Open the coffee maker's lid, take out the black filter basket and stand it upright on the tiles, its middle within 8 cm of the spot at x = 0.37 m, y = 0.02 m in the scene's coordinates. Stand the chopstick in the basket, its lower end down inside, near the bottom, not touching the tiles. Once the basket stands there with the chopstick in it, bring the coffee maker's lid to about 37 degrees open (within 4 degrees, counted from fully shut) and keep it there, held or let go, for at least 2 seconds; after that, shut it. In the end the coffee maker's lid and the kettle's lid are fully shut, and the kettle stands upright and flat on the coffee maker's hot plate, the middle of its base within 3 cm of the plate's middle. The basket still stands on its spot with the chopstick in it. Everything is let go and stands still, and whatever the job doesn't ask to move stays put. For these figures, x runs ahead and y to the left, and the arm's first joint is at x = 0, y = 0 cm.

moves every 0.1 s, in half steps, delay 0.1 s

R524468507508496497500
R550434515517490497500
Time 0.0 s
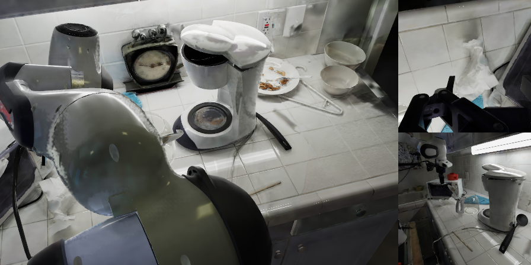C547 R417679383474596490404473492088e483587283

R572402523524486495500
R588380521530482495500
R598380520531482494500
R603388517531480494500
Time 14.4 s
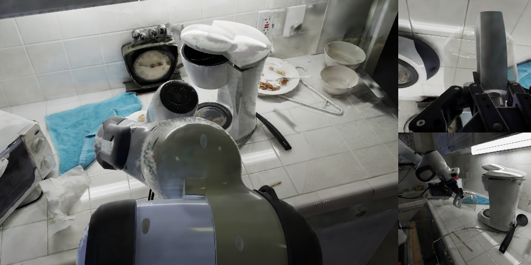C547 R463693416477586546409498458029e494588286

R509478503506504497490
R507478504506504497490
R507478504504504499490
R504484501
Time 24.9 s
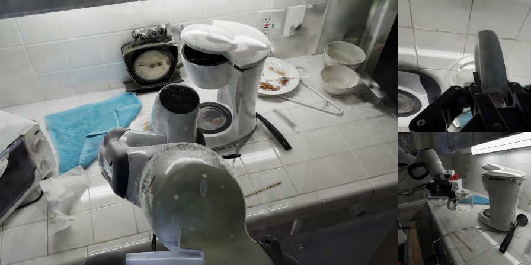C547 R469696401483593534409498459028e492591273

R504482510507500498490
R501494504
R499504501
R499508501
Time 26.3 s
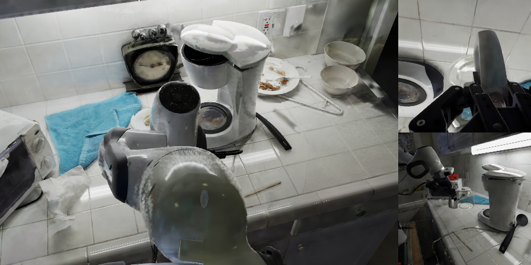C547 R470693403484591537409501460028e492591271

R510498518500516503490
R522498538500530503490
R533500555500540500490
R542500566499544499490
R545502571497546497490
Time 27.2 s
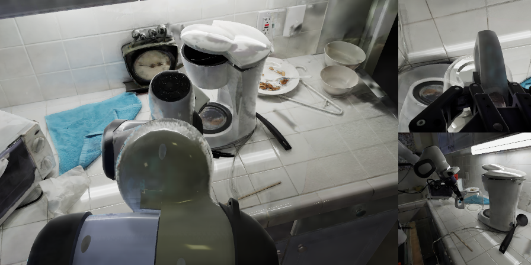C547 R478693415498591542400500496028e483588283

R546502584497550500490
R547502587497546500490
R545502588497544500490
R548502580496532499490
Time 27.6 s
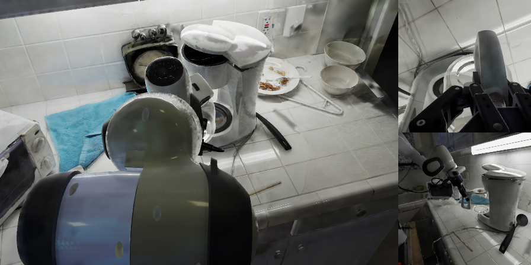C547 R483693426508591541402499520028e479587294

R548502569496522499490
R540502545494512497490
R540500536494506497490
R537498528494504497490
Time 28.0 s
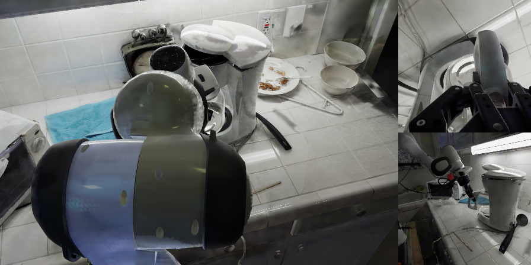C547 R487694435511591541405498530028e479587303

R536496526494502497490
R536498524494502497490
R534500519494500497490
R534502516494500497490
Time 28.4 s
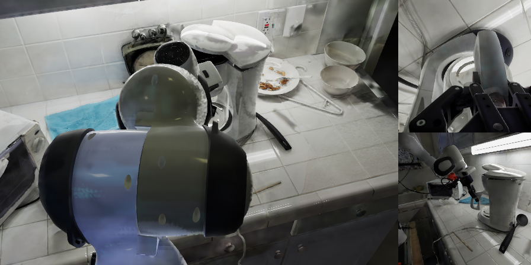C547 R490694439512590541405498532028e479587307

R531502514494498497490
R527506510494498497490
R524510507494498497490
R521508504494498497490
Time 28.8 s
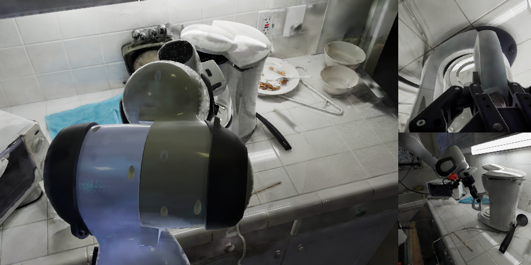C547 R491695441512591541405498532028e480588309

R520504503494498497490
R521504501494498497490
R520504500494498497490
R520504500494498497490
R520504500494498497490
R520504500494498497490
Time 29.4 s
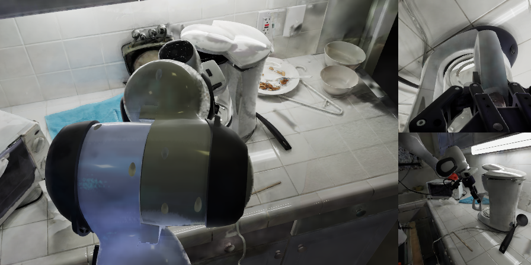C547 R492695441512591540405499532028e480588310

R516504498
R508504497
R503504497
R499504496
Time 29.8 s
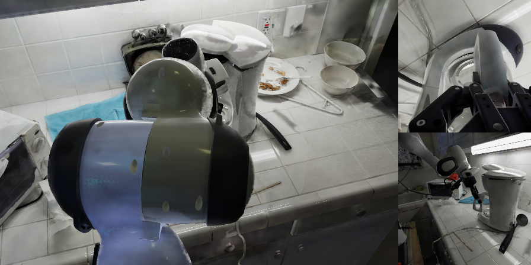C547 R494695441513591539405500532028e480588311

R499504496
R499504496
R499504496
R499504496
R499504496
R499504496
R499504496
R499504496
R499504496500500500520
R499504496500500500520
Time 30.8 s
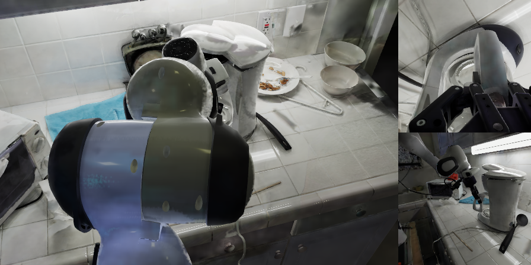C547 R494695441513591539405500531028e480588311

R499504496500500500520
R497502497501500501512
hold
R497496500
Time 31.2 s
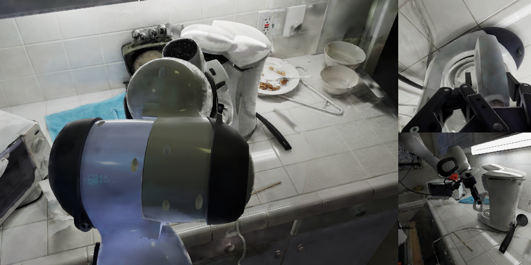C547 R494696441513592538405501531048e480588311

R497494503
R497494503
R497494503
R499494501
R499494501
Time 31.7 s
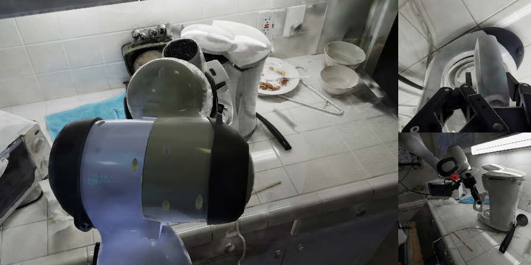C547 R494696441513592538405500532048e480588311

R499496499
R494468486
R491440472
R487414459
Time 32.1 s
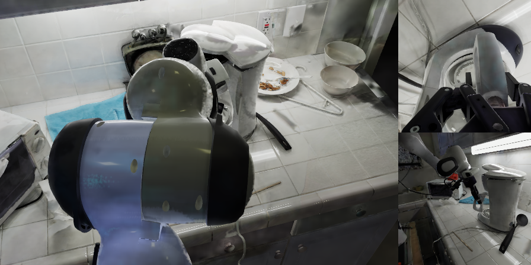C547 R494694441513591539405500532048e480588310

R482400447
R478398445507498496491
R475402445514498494491
R475410448525498491481
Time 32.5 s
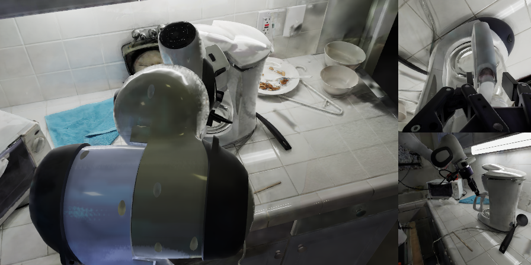C547 R493680438513589543405499531042e479587299

R480416452532498487487
R484418456541500484477
R488420458545500482487
R488422463546502484475
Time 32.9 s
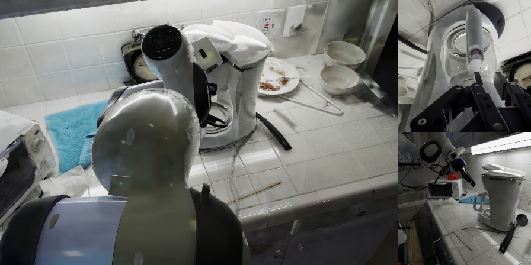C547 R489666433516580558404499528020e476587284

R487424468546502484485
R479434482548502485487
R474442495545502485500
R469454509545502485500
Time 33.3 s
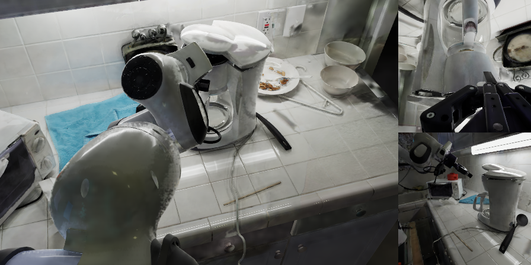C547 R486653430520561577404499526000e467590274

R466460520545500485500
R478478517530502490500
R490494507514504494500
R497498500506504497500
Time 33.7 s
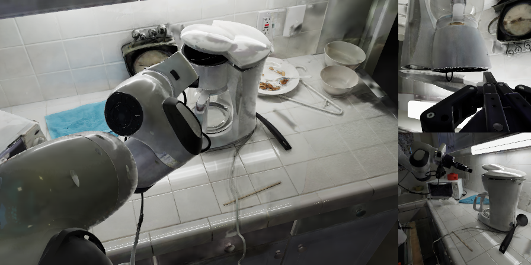C547 R482648433523542588403500525000e449594276

R494494500
R493496502
R494500503
R494500503
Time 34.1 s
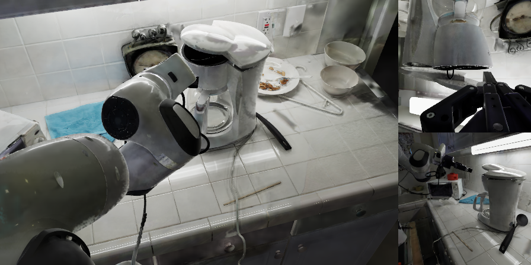C547 R482647432524541588403501526000e445595277

R497500503
hold
R500498503
R500498503
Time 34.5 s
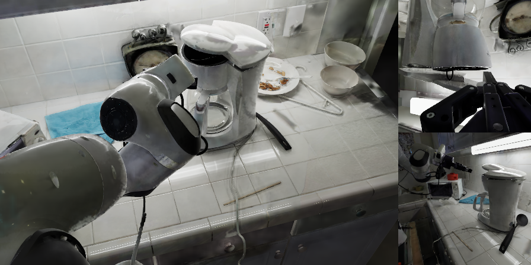C547 R481647432524541588404500527000e444596277

R499498504
R499498504
R499498504
R500496503
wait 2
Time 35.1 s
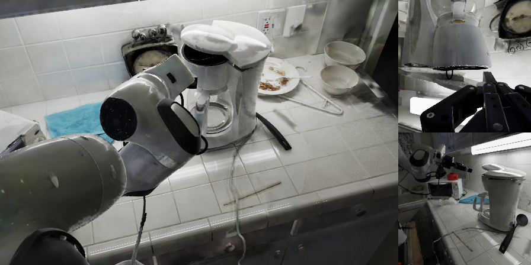C547 R481647433524540588404500526000e444596277

hold
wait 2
R516506527
R529512553499498501500
R526512553
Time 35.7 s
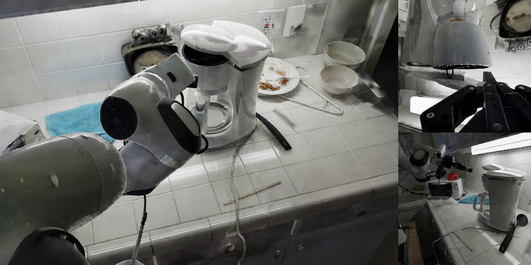C547 R482647433525540588404501527000e444596279

R528512566
R525512575500494503500
R522504577500494500500
R522498577
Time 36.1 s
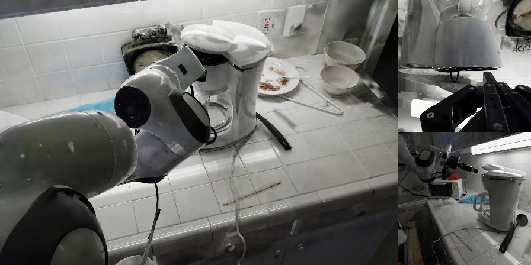C547 R487648441525541588404500527000e445593289

R526468559
R530442541
R536424529
R541416523
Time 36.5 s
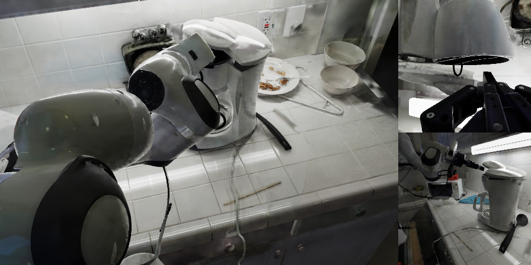C547 R492643449524539589404499527000e451591296

R541420523496496499500
R544426526494496500500
R539444526493496499500
R533458526493496499500
